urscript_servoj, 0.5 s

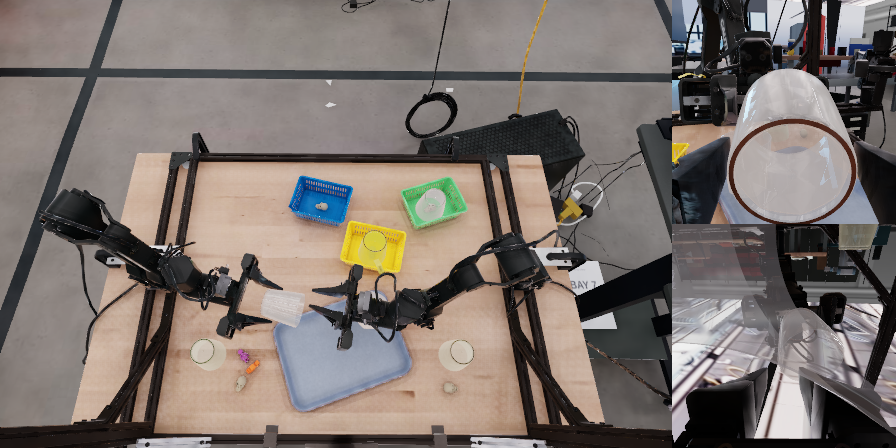R joints 20 124 52 83 29 -4, -95 54 180, 17 97 19, -99 17 1, 28. L joints -22 81 3 81 -8 0, -103 148 176, -25 -97 6, -97 25 0, 62. Camera -302 16 1030, 41 0 -91, 0 -100 1
servoj([0.3411, 2.1611, 0.9116, 1.4460, 0.5114, -0.0679]) # right
rq_move(166) # right
servoj([-0.3890, 1.4056, 0.0563, 1.4128, -0.1452, 0.0021]) # left
rq_move(56) # left

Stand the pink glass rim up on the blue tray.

servoj([0.2993, 2.2239, 1.0154, 1.4126, 0.4683, -0.0709]) # right
rq_move(164) # right
rq_move(187) # left
